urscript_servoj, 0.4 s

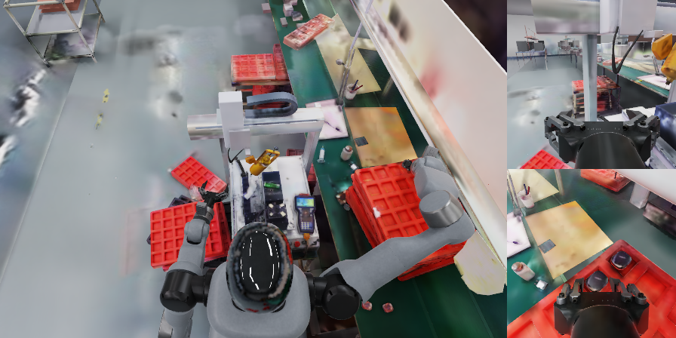R joints -112 -42 27 68 147 -21 3, 606 -681 267, 55 -27 -79, -44 -90 0, 48. L joints 85 -78 -34 -117 -11 25 5, 541 215 180, 95 -16 -26, -16 -99 0, 102. Camera -153 1 1407, 53 3 -85, 4 -100 -1
servoj([-1.9626, -0.7254, 0.4741, 1.1829, 2.5676, -0.3688, 0.0460]) # right
rq_move(135) # right
servoj([1.4873, -1.3558, -0.5937, -2.0335, -0.1921, 0.4431, 0.0914]) # left
rq_move(0) # left

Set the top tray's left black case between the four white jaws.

servoj([-1.9710, -0.7084, 0.5055, 1.1787, 2.5560, -0.3798, 0.0657]) # right
rq_move(196) # right
